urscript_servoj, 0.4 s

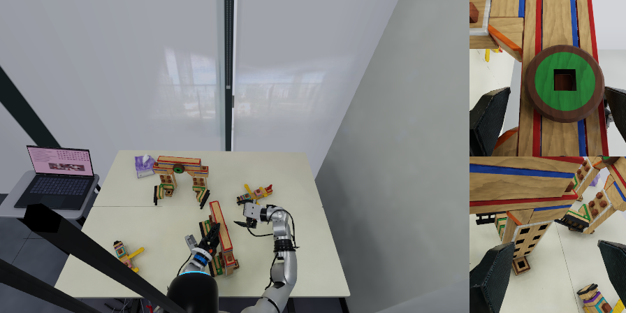R joints -65 -49 20 37 24 -2 76, 383 -114 202, 34 85 -41, 91 -18 38, 69. L joints -27 7 -36 -36 -91 -17 48, 306 -39 205, 87 -49 -1, 0 0 100, 81. Camera -62 -68 1000, 68 -4 -73, -3 -100 2
servoj([-1.1365, -0.8573, 0.3406, 0.6453, 0.4251, -0.0285, 1.3291]) # right
rq_move(39) # right
servoj([-0.4736, 0.1270, -0.6361, -0.6333, -1.5857, -0.3048, 0.8463]) # left
rq_move(2) # left

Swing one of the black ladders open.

rq_move(36) # right
servoj([-0.3692, 0.1754, -0.6716, -0.8007, -1.5325, -0.3052, 0.8995]) # left
rq_move(1) # left
